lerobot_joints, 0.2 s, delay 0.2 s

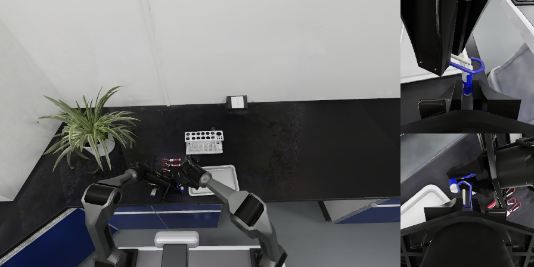R joints 48 116 -96 2 57 79, 314 55 114, 21 24 -95, 50 81 31, 13. L joints -11 117 -61 -61 62 -52, 295 72 45, -16 -75 -65, -98 16 6, 12. Camera -56 -58 921, 63 2 -77, 0 -100 -3
{"right_j1.pos": 48.1, "right_j2.pos": 116.1, "right_j3.pos": -95.8, "right_j4.pos": 2.0, "right_j5.pos": 57.2, "right_j6.pos": 79.3, "right_grip.pos": 15, "left_j1.pos": -10.7, "left_j2.pos": 116.7, "left_j3.pos": -61.1, "left_j4.pos": -60.5, "left_j5.pos": 61.5, "left_j6.pos": -51.7, "left_grip.pos": 14}

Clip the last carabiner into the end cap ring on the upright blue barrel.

{"right_j1.pos": 48.0, "right_j2.pos": 118.3, "right_j3.pos": -95.4, "right_j4.pos": 2.0, "right_j5.pos": 56.8, "right_j6.pos": 79.8, "right_grip.pos": 0, "left_j1.pos": -11.0, "left_j2.pos": 116.6, "left_j3.pos": -61.0, "left_j4.pos": -60.6, "left_j5.pos": 61.4, "left_j6.pos": -52.0, "left_grip.pos": 0}
